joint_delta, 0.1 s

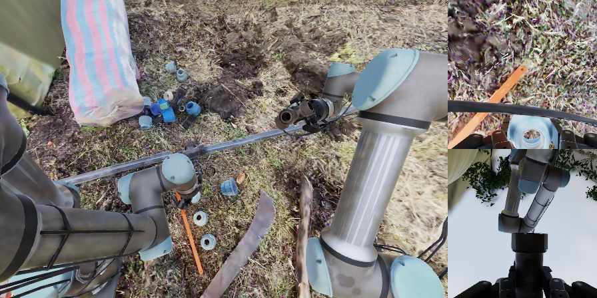R joints 80 -39 85 -4 -56 -226, 417 -187 328, -50 66 55, -86 -43 -27, 34. L joints 21 -71 146 -165 -90 -314, 244 129 30, 0 0 -100, 91 -42 0, 52. Camera 53 3 872, 42 2 -91, 3 -100 0

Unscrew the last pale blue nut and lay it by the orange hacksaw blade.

R500500500500500500466 L499522500477501500460
